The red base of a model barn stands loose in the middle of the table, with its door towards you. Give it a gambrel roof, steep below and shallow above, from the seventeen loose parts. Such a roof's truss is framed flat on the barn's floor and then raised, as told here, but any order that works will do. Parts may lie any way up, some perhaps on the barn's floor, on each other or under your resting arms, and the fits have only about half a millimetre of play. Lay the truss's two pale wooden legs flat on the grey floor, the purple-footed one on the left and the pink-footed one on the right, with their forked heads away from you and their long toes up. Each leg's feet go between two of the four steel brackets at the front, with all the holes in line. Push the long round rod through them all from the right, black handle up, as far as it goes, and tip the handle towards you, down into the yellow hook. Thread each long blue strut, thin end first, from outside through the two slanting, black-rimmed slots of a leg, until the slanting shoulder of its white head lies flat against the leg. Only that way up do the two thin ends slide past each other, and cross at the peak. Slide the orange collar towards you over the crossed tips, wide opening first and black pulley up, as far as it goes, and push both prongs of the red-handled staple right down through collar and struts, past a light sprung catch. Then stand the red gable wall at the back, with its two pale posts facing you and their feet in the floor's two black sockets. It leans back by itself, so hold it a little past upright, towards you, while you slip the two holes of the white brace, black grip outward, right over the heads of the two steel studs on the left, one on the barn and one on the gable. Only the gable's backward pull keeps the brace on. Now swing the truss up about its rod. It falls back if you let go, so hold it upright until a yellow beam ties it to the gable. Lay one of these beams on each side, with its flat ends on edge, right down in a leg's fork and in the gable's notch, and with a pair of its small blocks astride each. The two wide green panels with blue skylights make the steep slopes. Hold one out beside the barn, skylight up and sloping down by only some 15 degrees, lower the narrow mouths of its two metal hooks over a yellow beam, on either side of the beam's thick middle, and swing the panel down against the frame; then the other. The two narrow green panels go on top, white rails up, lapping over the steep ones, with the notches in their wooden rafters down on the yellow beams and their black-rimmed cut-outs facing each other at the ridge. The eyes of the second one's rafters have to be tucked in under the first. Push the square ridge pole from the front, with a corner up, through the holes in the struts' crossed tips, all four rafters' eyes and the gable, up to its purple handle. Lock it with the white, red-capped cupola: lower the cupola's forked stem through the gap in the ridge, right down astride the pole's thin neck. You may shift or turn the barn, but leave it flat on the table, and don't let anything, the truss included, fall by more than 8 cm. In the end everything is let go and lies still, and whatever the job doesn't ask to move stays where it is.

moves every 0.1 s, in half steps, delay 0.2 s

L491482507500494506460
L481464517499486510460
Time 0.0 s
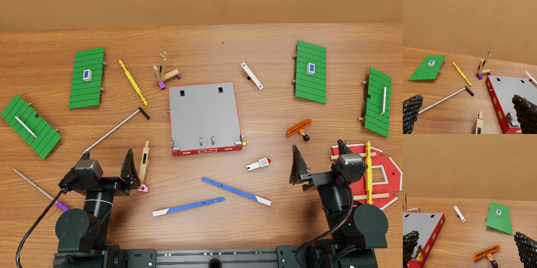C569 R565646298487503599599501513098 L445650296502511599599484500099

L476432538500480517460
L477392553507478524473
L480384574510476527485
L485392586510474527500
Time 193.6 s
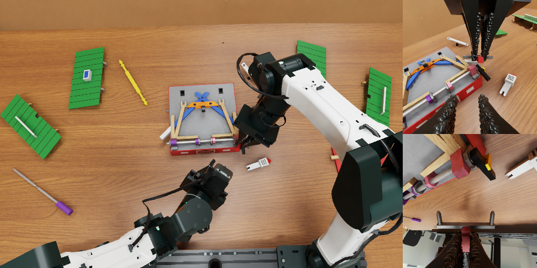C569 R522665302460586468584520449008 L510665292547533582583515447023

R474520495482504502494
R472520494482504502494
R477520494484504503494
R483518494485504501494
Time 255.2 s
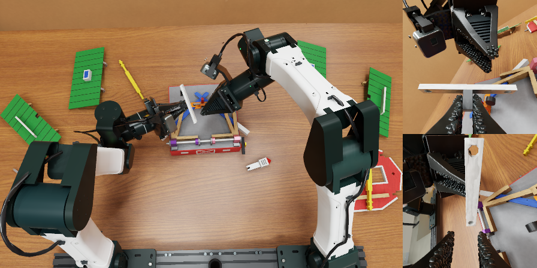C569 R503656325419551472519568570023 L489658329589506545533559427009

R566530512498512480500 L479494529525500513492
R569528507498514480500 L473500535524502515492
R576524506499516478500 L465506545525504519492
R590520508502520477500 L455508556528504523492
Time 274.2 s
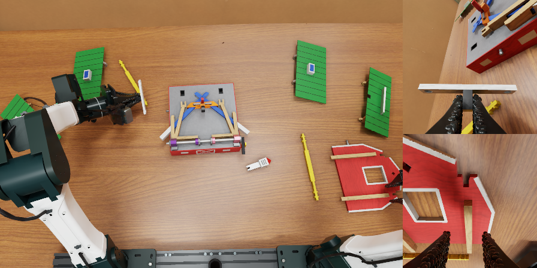C569 R625686275476597500507502400032 L453678346585531543505576436009

R480526495
R482524496
R482526498
R482528498
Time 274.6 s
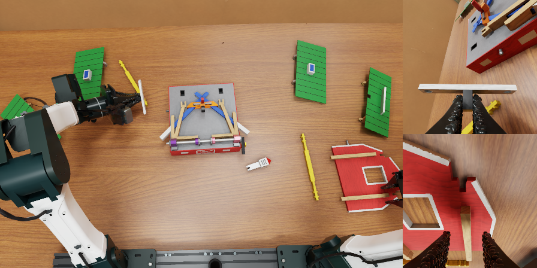C569 R624689274476597500506501400032 L453678346585531543505576436009

R479528499497494501500
R481522500497494501500
R482516498497494501500
R484512498
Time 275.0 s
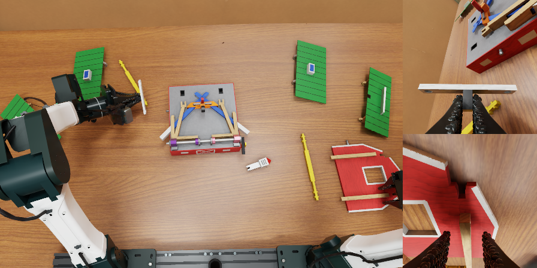C569 R624692274476597500506501400032 L453678346585531543505576436009

R484510498
R484510498
R484510498
R488506498
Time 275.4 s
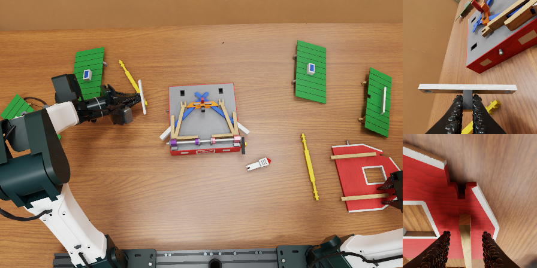C569 R623693274476597500507501400032 L453678346585531543505576436009

R496504499
hold
R500500500500500500469
R498500499500500500469
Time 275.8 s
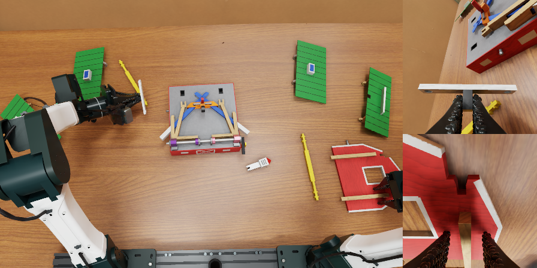C569 R622694274475597499508501400032 L453678346585531543505576436009

R498500499500500500490
R500500500500500500491
R500500500500500500491
R500500500500500500491
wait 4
R500478500
R499456502
R497434520505490491491
R503418546512480479491
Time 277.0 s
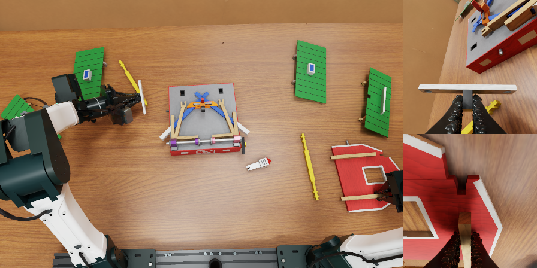C569 R620693273473596497508499400010 L453678346585531543505576436009

R508416573520472467491
R508422586523468464491
R504432586521468465491
R505438589521468465491
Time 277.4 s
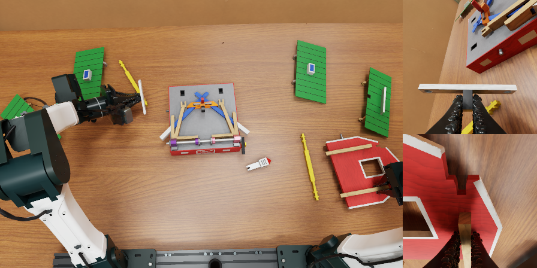C569 R617684281482598498522503402010 L453678346585531543505576436009

R510446567517478470491
R510444569519480471491
R507442577519478469491
R506444572519482471491
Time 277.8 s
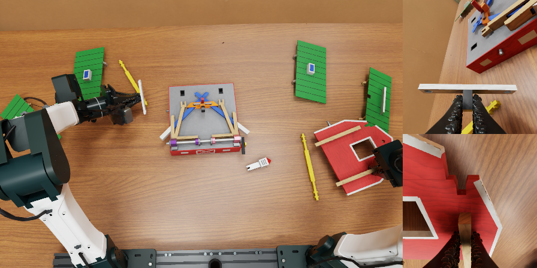C569 R614681291493600502538504408010 L453678346585531543505576436009

R503440575521482471491
R501438581523480470491
R502438579523482470491
R495434581525482471491
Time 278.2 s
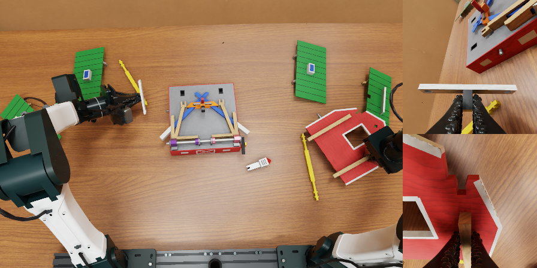C569 R611678301503600507551505414010 L453678346585531543505576436009

R492432582527482471491
R493432580526484473491
R488430583528484474491
R483428585529482472491
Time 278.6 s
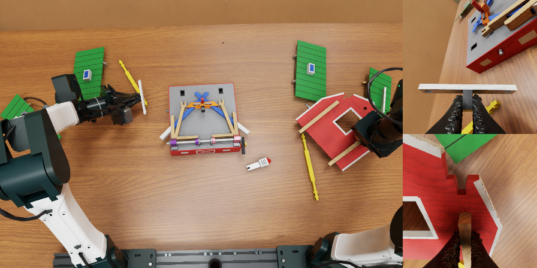C569 R607675312512598516563505423010 L453678346585531543505576436009

R482430581528484474491
R478426581530484475491
R477426583530482475491
R476426581530482475491
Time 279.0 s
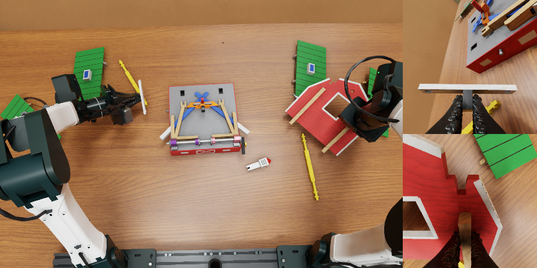C569 R601673323519595526572505431010 L453678346585531543505576436009

R470426579531482477491
R466428577529482476491
R465428577529482476491
R459430575531482477491
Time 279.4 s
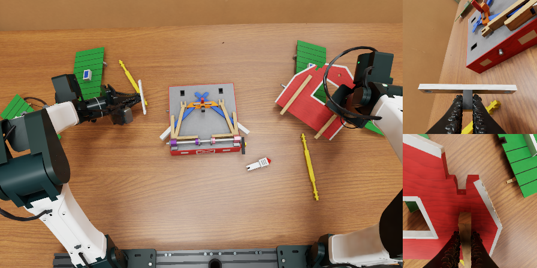C569 R593669333523589539580505441010 L453678346585531543505576436009

R455432573531482479491
R453438568528484480491
R450442565528484480491
R446444564528484480491
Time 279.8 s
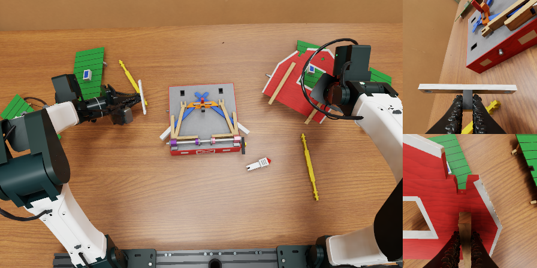C569 R583664343524581553587505452010 L453678346585531543505576436009

R442448562527484482491
R468456544520490486491
R465458541522492486491
R455454544526490488491
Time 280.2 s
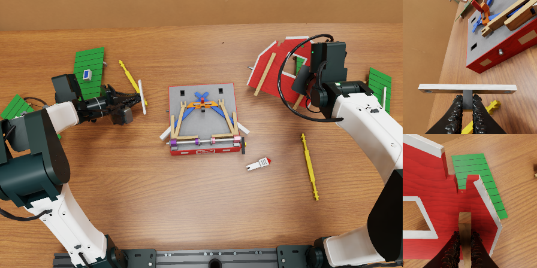C569 R572661350522573565593505463010 L453678346585531543505576436009

R435456545528486487491
R456470529517490489491
R459476521515492488491
R452476523519492490491
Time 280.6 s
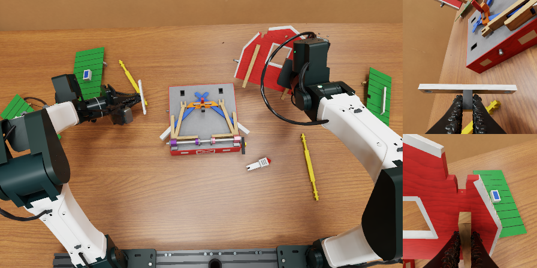C569 R562656356519564575596505472010 L453678346585531543505576436009

R433472527525488490491
R454480518516492491491
R456484510514492490491
R452480511520492490491
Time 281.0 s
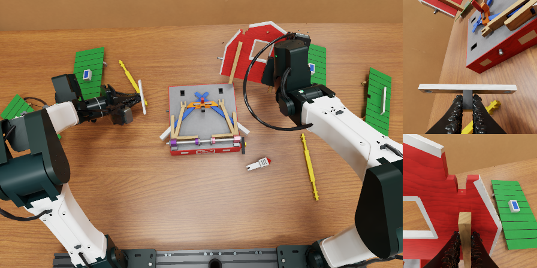C569 R550655359514556582598504480010 L453678346585531543505576436009

R430476511524488492491
R452482509515492493491
R454486503514494490491
R449480501520494492491
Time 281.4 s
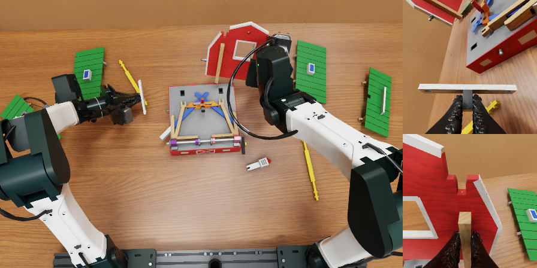C569 R539654360507547588599503490010 L453678346585531543505576436009

R430478499524490492491
R451484500517492493491
R455486495516494491491
R456484493520496492491
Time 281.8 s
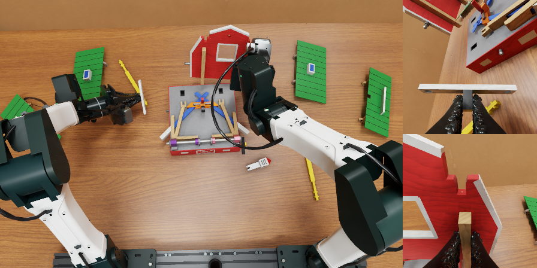C569 R527653359501538592600502498010 L453678346585531543505576436009

R448482490522494493491
R458486492515494493491
R475494493513498494491
R482494496511500498491
